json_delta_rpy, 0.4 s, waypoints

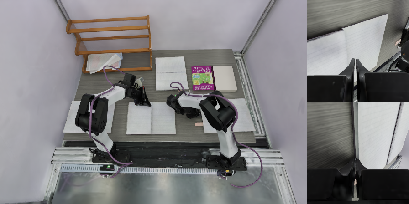R 267 -189 13, 33 -66 -67, 5 -70 71, 0. L 307 116 61, 21 -62 -75, 5 -76 65, 0. Camera -154 23 949, 47 7 -88, 6 -100 -5

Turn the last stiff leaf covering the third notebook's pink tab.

{"right": {"position": {"x": -7.8, "y": -20.0, "z": 30.5}, "rotation": {"roll": -5.4, "pitch": 0.6, "yaw": -0.9}}, "left": {"position": {"x": 0.1, "y": 0.1, "z": 0.1}, "rotation": {"roll": -0.6, "pitch": 0.1, "yaw": -0.1}}}
